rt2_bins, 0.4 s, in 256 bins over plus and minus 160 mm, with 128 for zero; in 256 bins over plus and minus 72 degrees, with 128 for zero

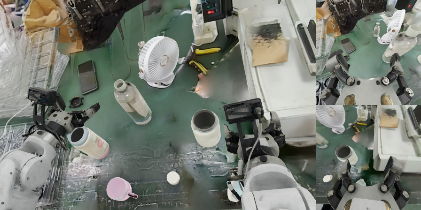R 393 -241 188, 86 14 -49, 21 -97 8, 104. L 449 236 191, 94 -16 -30, -17 -98 -2, 120. Camera 147 -205 759, 43 29 -85, 14 -96 -26

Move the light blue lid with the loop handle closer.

0 119 133 116 120 156 133 56 128 128 128 128 128 128 0
